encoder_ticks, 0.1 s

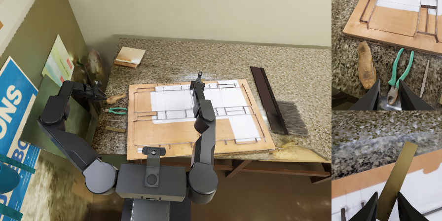R joints -77 9 80 -14 -83 -13 33, 781 -255 29, 71 -9 -70, -15 -99 -3, 27. L joints 99 -52 -113 46 74 -74 -12, 538 368 138, 27 -66 -70, -93 -37 -1, 27. Camera -184 -46 1088, 56 1 -83, 5 -100 2
1174,2145,2962,1890,1098,1895,2422,27,3170,1452,762,2570,2887,1202,1907,27

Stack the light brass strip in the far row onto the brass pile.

1172,2148,2967,1898,1103,1922,2428,26,3170,1452,762,2570,2887,1202,1907,28
